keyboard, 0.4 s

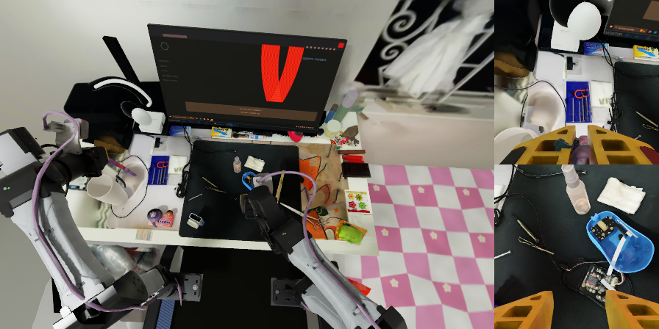R 29 745 226, -28 72 64, 96 22 18, 35. L -373 565 286, 9 70 71, 99 -12 0, 8. Camera 901, 1 91 41, 100 -2 0

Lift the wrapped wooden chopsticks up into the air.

R> d34 f36 s15 k19 e13 l4 L> a64 f3 s16 q11 j2 x8
